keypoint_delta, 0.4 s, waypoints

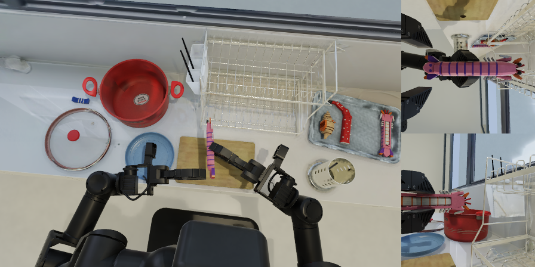R 43 829 202, -85 0 53, 2 100 3, 29. L 15 835 117, 100 -3 1, -3 -100 -4, 73. Camera 1019, 0 96 29, 100 0 0

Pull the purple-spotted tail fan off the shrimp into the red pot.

R500500500501529501499471499 L522500501500541501498459498
